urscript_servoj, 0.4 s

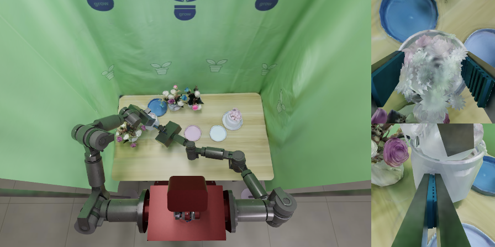R joints 154 -108 -12 54 13 -24 -112, 465 191 96, 52 72 -47, 81 -59 -1, 0. L joints -47 93 -118 95 24 24 -1, 518 226 132, 31 -24 -92, -64 -77 -1, 57. Camera 38 14 1246, 37 -1 -93, 0 -100 1
servoj([2.6933, -1.8782, -0.2171, 0.9439, 0.2326, -0.4209, -1.9514]) # right
rq_move(255) # right
servoj([-0.8217, 1.6283, -2.0536, 1.6667, 0.4264, 0.4117, -0.0134]) # left
rq_move(59) # left

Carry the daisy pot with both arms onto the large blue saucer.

servoj([2.6964, -1.8898, -0.1653, 0.9070, 0.3003, -0.4214, -2.0491]) # right
servoj([-0.7949, 1.6126, -2.0819, 1.5681, 0.4241, 0.4945, -0.0005]) # left
rq_move(193) # left
